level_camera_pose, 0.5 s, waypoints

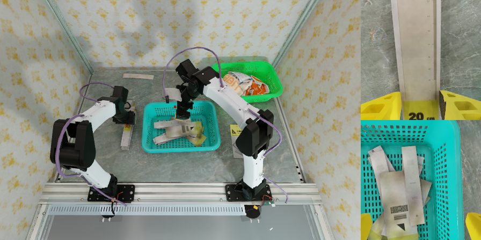R -9 664 450, -44 90 9, -1 -10 99, 93. L -268 805 452, -1 97 24, 100 2 -4, 34. Camera 855, 0 87 50, 100 0 0
R498666362456590509499490599093 L433701363499597524600502496034

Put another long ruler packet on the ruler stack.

R497670360470595503489493599092 L433706361500598521600501495029
